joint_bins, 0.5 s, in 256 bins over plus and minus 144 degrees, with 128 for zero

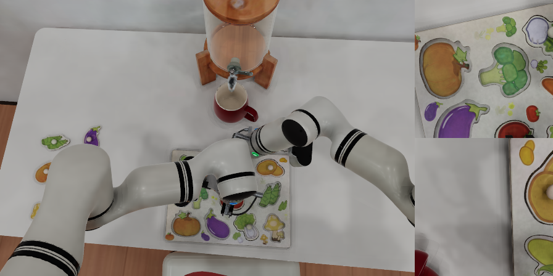R joints 57 111 -137 -49 77 49 135, 350 10 16, 5 40 -92, -99 13 0, 0. L joints -69 -120 147 65 -59 -73 -155, 244 5 21, 0 0 -100, 97 -25 0, 18. Camera 156 18 836, 28 5 -96, 0 -100 -5

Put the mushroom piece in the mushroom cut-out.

129 127 126 128 131 127 128 0 126 129 131 128 125 130 126 74
